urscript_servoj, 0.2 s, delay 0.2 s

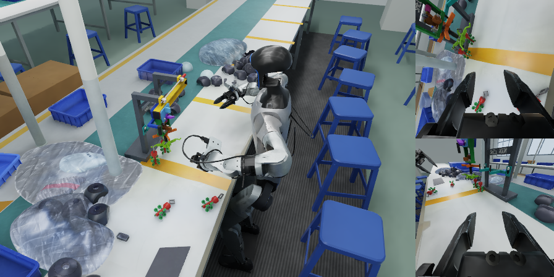R joints 8 -70 16 6 63 -27 51, 254 -209 129, 60 78 -19, 79 -61 -1, 43. L joints 63 82 53 -18 -29 -21 -45, 216 234 156, 54 -54 -65, -83 -18 -53, 46. Camera -34 966 893, 22 -75 -63, -96 -28 0
servoj([0.1368, -1.2174, 0.2818, 0.0985, 1.1080, -0.4659, 0.8965]) # right
rq_move(120) # right
servoj([1.0991, 1.4277, 0.9208, -0.3144, -0.5089, -0.3602, -0.7785]) # left
rq_move(112) # left

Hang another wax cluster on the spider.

rq_move(117) # right
servoj([1.1951, 1.5008, 1.0292, -0.3551, -0.1590, -0.3724, -1.0028]) # left
rq_move(111) # left
